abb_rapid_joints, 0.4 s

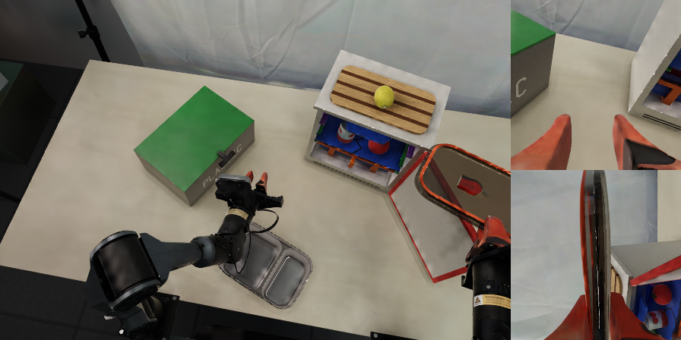R joints 8 31 -43 -20 32 110, 219 -327 375, 96 -17 -22, -22 3 -98, 14. L joints -52 97 -34 -54 -48 10, 345 91 144, 92 -16 -35, -7 -96 27, 29. Camera -19 33 970, 42 7 -90, 17 -99 0
T_ROB_R: MoveAbsJ [7.9,31.2,-43.2,-20.1,31.8,109.9], vmax, fine, tool0;
T_ROB_R: g_MoveTo 13.8;
T_ROB_L: MoveAbsJ [-52.1,97.3,-33.5,-54.5,-47.7,9.7], vmax, fine, tool0;
T_ROB_L: g_MoveTo 29.0;

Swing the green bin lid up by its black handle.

T_ROB_R: g_MoveTo 0.0;
T_ROB_L: MoveAbsJ [-55.2,103.6,-36.8,-76.8,-58.0,22.3], vmax, fine, tool0;
T_ROB_L: g_MoveTo 30.3;
